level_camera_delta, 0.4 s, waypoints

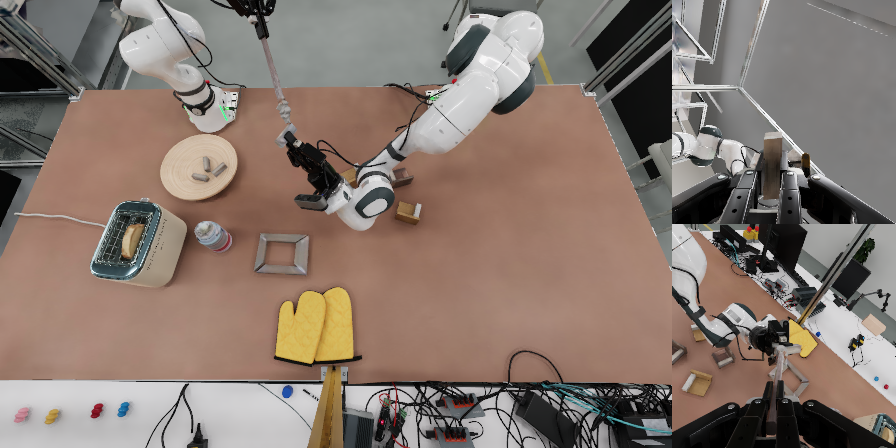R -163 384 585, 23 66 -72, -71 -39 -58, 8. L -123 524 419, -58 -74 34, 64 -67 -38, 17. Camera 931, -1 94 35, 100 1 0

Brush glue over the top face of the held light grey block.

R480483506513490492492 L500500499500500500483
